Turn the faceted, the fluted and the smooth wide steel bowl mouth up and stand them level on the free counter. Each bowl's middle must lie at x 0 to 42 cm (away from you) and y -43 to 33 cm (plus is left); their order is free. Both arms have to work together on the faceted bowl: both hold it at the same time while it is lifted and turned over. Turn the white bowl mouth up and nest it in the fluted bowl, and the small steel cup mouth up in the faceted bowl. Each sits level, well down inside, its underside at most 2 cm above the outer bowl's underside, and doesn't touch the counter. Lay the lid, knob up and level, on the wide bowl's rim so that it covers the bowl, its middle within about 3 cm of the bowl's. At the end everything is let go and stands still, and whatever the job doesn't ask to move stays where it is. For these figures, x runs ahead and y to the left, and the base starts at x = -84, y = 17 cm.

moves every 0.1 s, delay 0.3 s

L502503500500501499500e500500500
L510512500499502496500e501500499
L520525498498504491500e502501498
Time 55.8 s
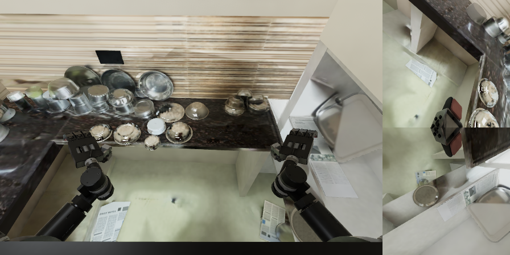C549 R625700378485563576599506514117e622655260 L375699375516561577599493485122e380656258 E500548

L530537496497505486500e502501497
L539546492495506482500e502501497
L549551488495506477500e503501495
L557554483494505473500e503502494
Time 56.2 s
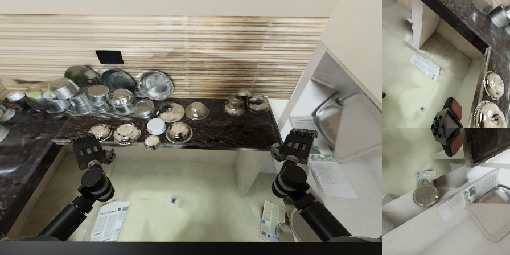C549 R625700378485563576599506514117e622655260 L382707375526560575597483481122e380656258 E500548

L564555476493504470500e504502494
L569551470493502466500e503502493
L572544466492499463500e503502492
L572535464492496461500e504502492
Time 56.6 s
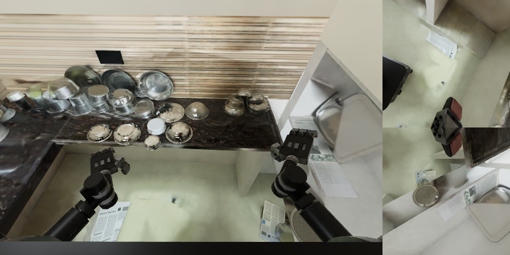C549 R625700378485563576599506514117e622655260 L405729369553550568581446476122e382656256 E500548

L569524464491493459500e505502491
L563514466490489458500e505502491
L555504472490484458500e505502491
L544496477490482459500e505502491
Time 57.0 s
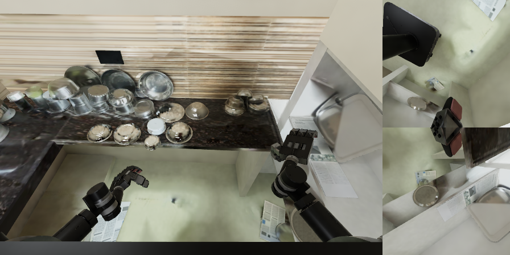C549 R625700378485563576599506514117e622655260 L436746356572519567537408486122e383657253 E500548

L532491484490480459500e504502491
L518488492490477461500e505501492
L505487498490475463500e505501492
L494489501490474465500e504501492
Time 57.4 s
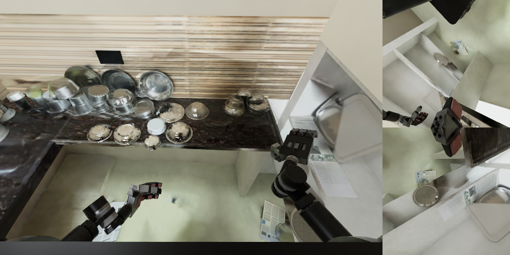C549 R625700378485563576599506514117e622655260 L459746345554486583474404501122e385658249 E500548

L482492504491474468500e504501492
L474495505493475471500e504501492
L468498505493475474500e504501493
L466501503494476477500e504501493
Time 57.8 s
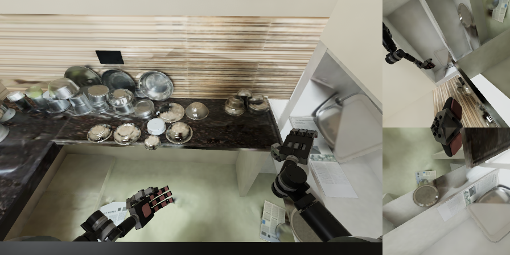C549 R625700378485563576599506514117e622655260 L459740346507481598426433492122e387659246 E500548

L467502501496479481500e505500494
L470503499497483485500e503500495
L474503499498486488500e502500496
L481503498499490491500e502500498
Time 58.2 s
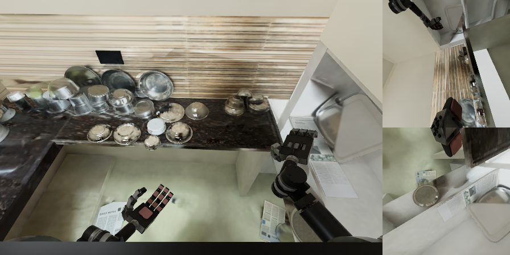C549 R625700378485563576599506514117e622655260 L445739348466495594413463466122e388659243 E500548

L489502498499494495500e501500499
L497501499e500500499
hold
hold
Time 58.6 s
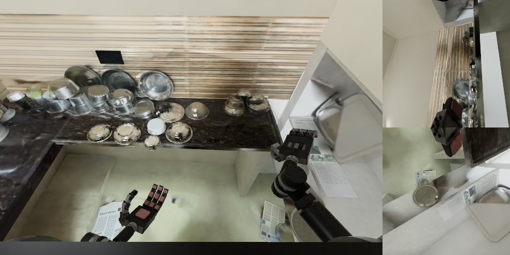C549 R625700378485563576599506514117e622655260 L435740348448505586416476451122e389659242 E500548

hold
hold
L500499500508500497495
L500498500516500495495
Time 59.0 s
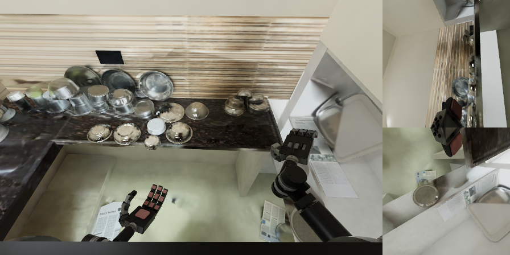C549 R625700378485563576599506514117e622656260 L434740347447505585417476450122e391659243 E500548

L503495502515502496500
L506493503512503497500e534511516
R500502500 L502500500510501497500e515520507
L501502500509500498500
R500498500 L499502500509500497500
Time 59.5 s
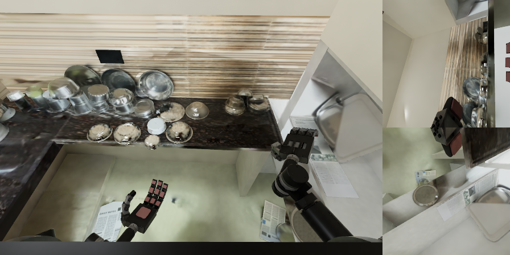C549 R625698378485563576599505514117e623657259 L434738347447494585416492447118e405658251 E500548

R500495500 L499503500508499497500
R500493500 L499502500508500496500
R501491500 L500503500509500496500
R501491499 L499501500509500497500
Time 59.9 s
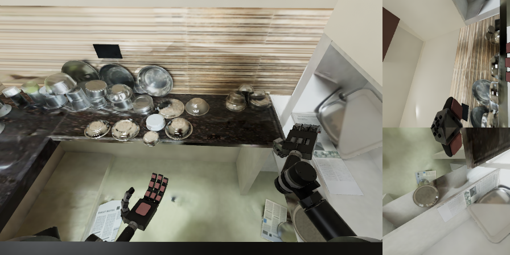C548 R623689380487563577599506512117e620655260 L433726353449484585414502449117e404656258 E500548

R500491499 L500503501509499497500
R500490500 L500501500509500497500
R500490500 L501503500510500497500
R500490499 L499501500509500497500
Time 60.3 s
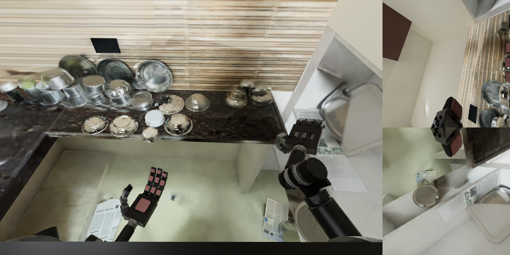C549 R625683375485563576599506514117e625657256 L435718344447477581415513448117e408659249 E500548

R500490499 L500503501510499496500
R500490500 L500501500508500496500
R500490500 L500502500508500497500
R500490499 L500506501507499499500
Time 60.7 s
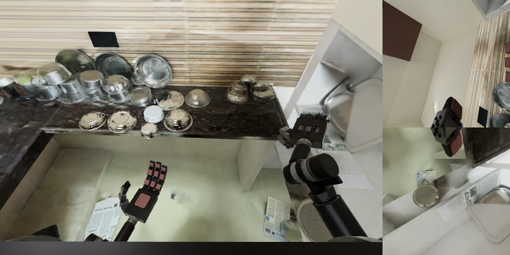C548 R625669379486563577599506514117e624653262 L434704348446469578416524451117e408655255 E500548

R500491499 L500502501508500497500
R500491499 L500502501509500497500
R500490499 L499500500509500497500
R500490500 L500503501509500497500
